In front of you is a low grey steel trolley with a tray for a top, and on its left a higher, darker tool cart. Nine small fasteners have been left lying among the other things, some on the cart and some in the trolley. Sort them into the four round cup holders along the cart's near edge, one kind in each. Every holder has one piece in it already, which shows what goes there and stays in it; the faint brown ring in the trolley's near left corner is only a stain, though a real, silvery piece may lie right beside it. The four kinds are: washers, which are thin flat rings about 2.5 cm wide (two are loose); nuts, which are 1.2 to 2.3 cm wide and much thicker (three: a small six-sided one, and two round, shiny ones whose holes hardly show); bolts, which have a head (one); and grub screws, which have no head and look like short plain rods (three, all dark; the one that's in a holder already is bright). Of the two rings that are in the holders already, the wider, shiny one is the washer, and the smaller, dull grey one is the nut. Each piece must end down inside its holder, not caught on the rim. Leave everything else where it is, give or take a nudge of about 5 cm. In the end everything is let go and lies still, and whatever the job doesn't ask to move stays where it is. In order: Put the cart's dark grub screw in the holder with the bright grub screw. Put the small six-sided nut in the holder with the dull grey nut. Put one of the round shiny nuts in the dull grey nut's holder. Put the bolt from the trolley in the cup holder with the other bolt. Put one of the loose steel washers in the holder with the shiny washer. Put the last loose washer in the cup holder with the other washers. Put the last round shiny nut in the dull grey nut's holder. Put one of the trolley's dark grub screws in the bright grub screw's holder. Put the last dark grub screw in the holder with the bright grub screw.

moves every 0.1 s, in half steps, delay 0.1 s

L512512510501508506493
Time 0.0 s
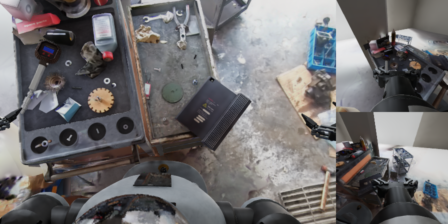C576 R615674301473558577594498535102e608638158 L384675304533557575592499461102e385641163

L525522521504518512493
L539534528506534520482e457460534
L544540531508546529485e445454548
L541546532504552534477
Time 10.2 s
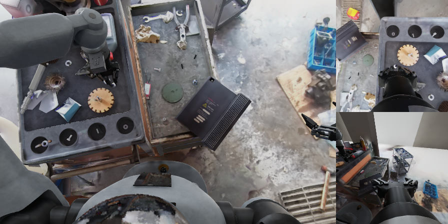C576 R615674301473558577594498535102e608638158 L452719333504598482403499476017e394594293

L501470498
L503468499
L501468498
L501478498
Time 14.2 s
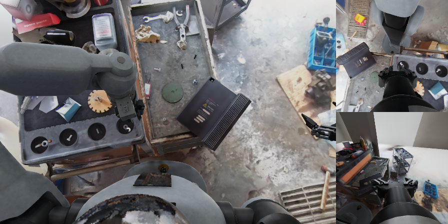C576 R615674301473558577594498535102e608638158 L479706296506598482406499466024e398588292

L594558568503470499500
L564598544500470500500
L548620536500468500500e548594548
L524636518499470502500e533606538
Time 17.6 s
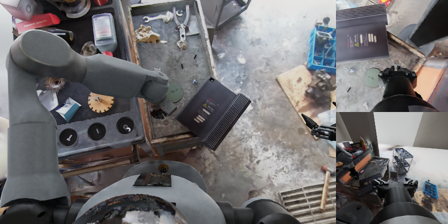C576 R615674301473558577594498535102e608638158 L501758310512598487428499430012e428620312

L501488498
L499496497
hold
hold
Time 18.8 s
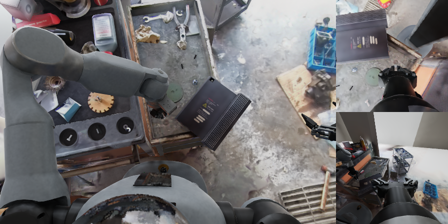C576 R615674301473558577594498535102e608638158 L501751309512598486428499430012e426613311

L497378498
L492362495
L483364489
L468368479e433422452
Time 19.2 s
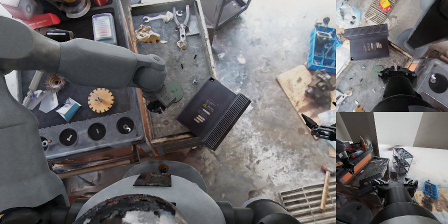C576 R615674301473558577594498535102e608638158 L498725308512598486429499430012e417598305

L454372475
L428410460
L409446453
L392492439
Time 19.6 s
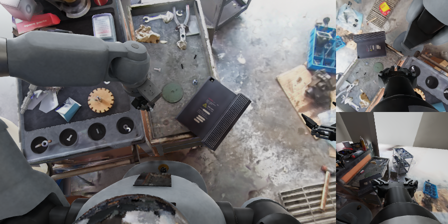C576 R615674301473558577594498535102e608638158 L484705302513598487429500430012e401587293

L391518441
L423550453
L461570472
L484566487
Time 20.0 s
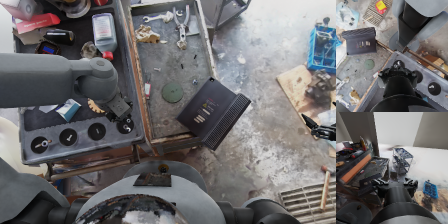C576 R615674301473558577594498535102e608638158 L469713295512598487428500430012e388588285

L494552494
L501528503500500500514
L499512502502500501509
L499502504503500499506
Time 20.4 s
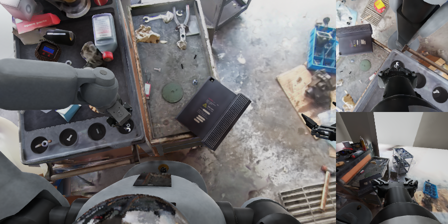C576 R615674301473558577594498535102e608638158 L468720294512598487428500430020e388592287

hold
hold
hold
hold
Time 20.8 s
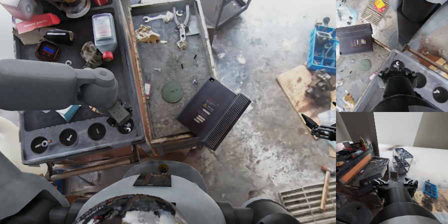C576 R615674301473558577594498535102e608638158 L468720294512598487428500430020e388592286

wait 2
L500478500
L500454500
L511438526500496500500
L519438551500492500500
L528452597503486499500
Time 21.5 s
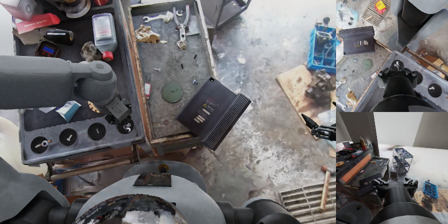C576 R615674301473558577594498535102e608638158 L469711296512598486429499429020e388588285

L536466621503482499500
L539480635502476501500
L539488635500474500500
L538494637501472498500e552528548
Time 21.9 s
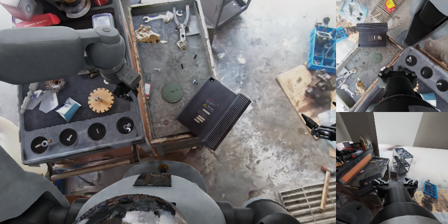C576 R615674301473558577594498535102e608638158 L476705318514598488439499421020e396587291

L538498637503472499500e554534549
L538514632502470501500
L539526630500470500500
L531552621500470500504
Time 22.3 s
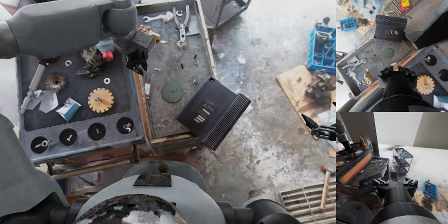C576 R615674301473558577594498535102e608638158 L485708346516598491457499410020e410595302

L528570614501468498500
L522594591500470500500
L517606576500472500500
L513618554500474500500
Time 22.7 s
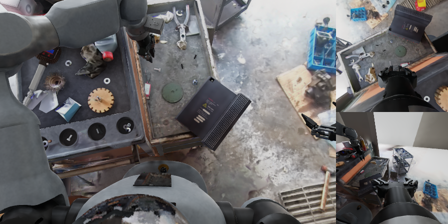C576 R615674301473558577594498535102e608638158 L490723362517598494473499404023e421607309

L507624540500476500500
L504614524500482500500
L502600516500486500500
L501570510500492500500
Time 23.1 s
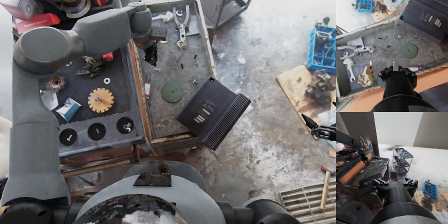C576 R615674301473558577594498535102e608638158 L491749369518598497488499401023e430625312

L502550504
L499522504
L499508502
hold
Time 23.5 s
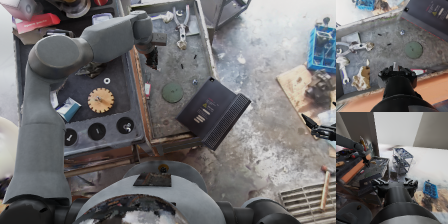C576 R615674301473558577594498535102e608638158 L492755369518598497489499401023e433631312

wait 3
L502512501
L504524501
L504530501
L502528501
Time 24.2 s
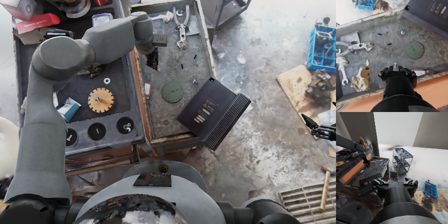C576 R615674301473558577594498535102e608638158 L493758369518598497489499401023e434634312

L498524503
L499522502
L500516500e513500502
L500512500e511496502
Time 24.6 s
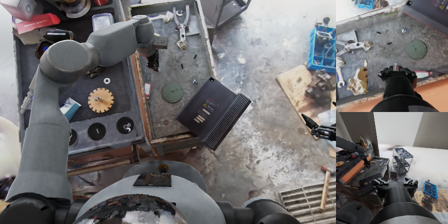C576 R615674301473558577594498535102e608638158 L493762370518598497489499401023e436636312

L496506502502500501477
L498502503503498499477
L498502499500498500485
L498500499498500499489
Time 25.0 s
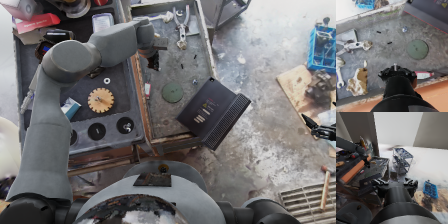C576 R615674301473558577594498535102e608638158 L493763370518598498489500401012e437636312

L498494499498500499489
L498490499500500500489e503482502
L499480497e499472504
L500472500
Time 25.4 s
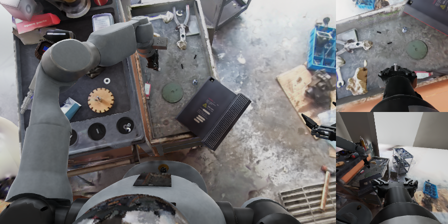C576 R615674301473558577594498535102e608638158 L492762370518598498490500401012e437634312

L501468498
L498468499
L499476497
L502490497
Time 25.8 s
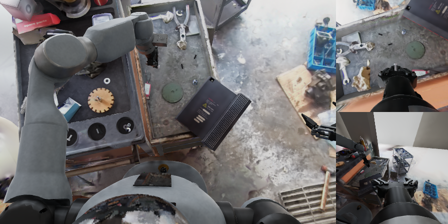C576 R615674301473558577594498535102e608638158 L492756370518598499489500401012e436629312

L502498497
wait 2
L501474498
L501450498500498500490
L498408499500496500490
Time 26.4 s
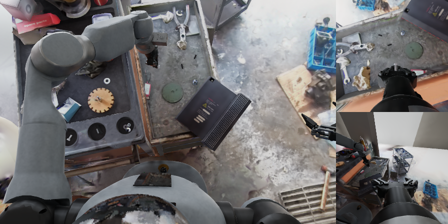C576 R615674301473558577594498535102e608638158 L492753370518598498490500401012e434626312

L495384490498496499490
L487370480500494500490
L481372466500494500490
L472380448498496499490
